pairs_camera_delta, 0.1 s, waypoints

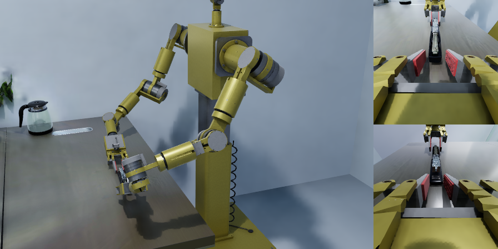R -302 201 1942, 27 68 -68, -96 10 -28, 28. L -236 263 1740, -24 19 95, 96 -11 27, 40. Base. Camera 872, 0 -94 -34

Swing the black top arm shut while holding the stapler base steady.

R: position x=+1 y=+0 z=+0 rotation rx=+0.4 ry=-0.2 rz=+0.0 grip=-12 | L: position x=+0 y=+4 z=+1 rotation rx=-0.3 ry=+0.2 rz=+0.0 grip=+1 | base forward=+0 left=+0 turn_left=+0.1
